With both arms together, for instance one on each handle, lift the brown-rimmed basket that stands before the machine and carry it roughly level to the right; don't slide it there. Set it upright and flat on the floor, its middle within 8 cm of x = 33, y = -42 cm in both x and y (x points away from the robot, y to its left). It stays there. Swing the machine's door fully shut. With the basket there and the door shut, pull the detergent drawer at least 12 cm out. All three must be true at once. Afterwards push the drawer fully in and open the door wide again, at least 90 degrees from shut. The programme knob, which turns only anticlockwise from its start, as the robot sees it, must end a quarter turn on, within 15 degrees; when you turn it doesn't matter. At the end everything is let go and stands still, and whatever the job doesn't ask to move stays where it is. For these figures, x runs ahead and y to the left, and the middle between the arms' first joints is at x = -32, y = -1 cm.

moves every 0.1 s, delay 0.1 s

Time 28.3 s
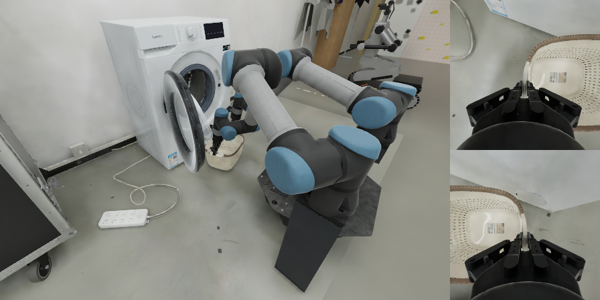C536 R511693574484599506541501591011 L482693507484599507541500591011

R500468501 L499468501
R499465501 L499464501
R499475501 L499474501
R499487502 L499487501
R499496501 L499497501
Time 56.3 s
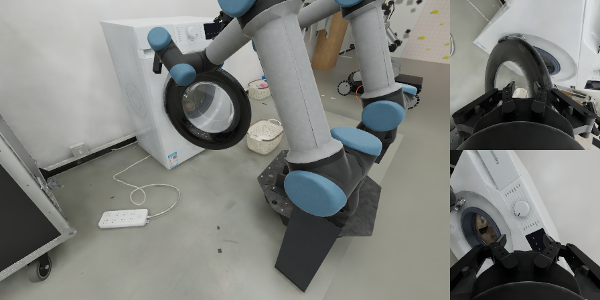C536 R483529555425535556508421561085 L451573495507568573506426568046

R510500501494500502500 L506495511502492501500
R511500501493500503500 L506495511502491501500
R514500502491501503500 L507495515502490501500
R514501502491501503500 L507495514502490500500
R510501501494500502500 L505495511502493500500
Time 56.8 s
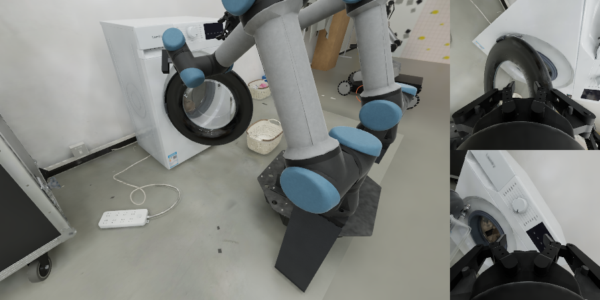C536 R488529556424538552512429569085 L454573501496566575496425566046

R510500501494500503500 L504496511502493500500
R511500501493500503500 L504496512502492501500
R514500502492500503500 L504498515502490501500
R513501502492500503500 L504499515502490501500
R510501501494500502500 L503498511501492500500
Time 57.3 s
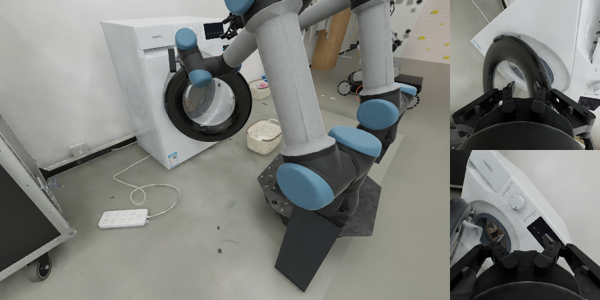C536 R494529557422540548515437576085 L455572507485564575488423563046

R510501501493500503500 L502499511501492500500
R511501501493500503500 L501499513501491500500
R513501502492500504500 L501498516502490501500
R513500501492500503500 L501498516502490501500
R510500501494500502500 L500498512502493501500
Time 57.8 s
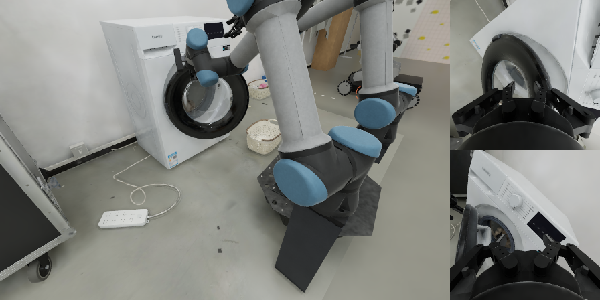C536 R499529558420541543518447583085 L456573513474563573479423560046

R511500501493500502500 L499498513502493501500
R511501501493500503500 L498498514502492501500
R514501502491500503500 L498498517502489501500
R513501502492501503500 L498498516502489500500
R510501501494501502500 L498498512501493500500
